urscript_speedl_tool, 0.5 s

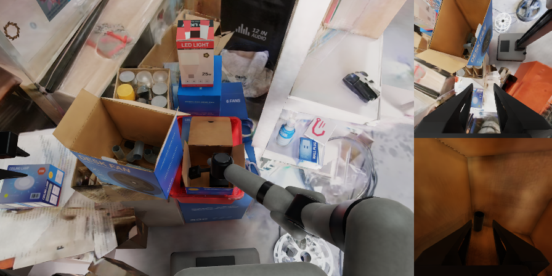R 42 967 320, -1 96 -27, 2 27 96, 40. L -382 496 212, 40 89 20, 11 17 -98, 40. Camera 1023, 0 87 48, 100 0 0

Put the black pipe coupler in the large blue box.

speedl(in_tool([0.001, 0.000, -0.001, 0.00, 0.00, 0.00]), a=5) # right
rq_move(142) # right
speedl(in_tool([0.000, 0.000, 0.000, 0.00, 0.00, 0.00]), a=5) # left
rq_move(141) # left
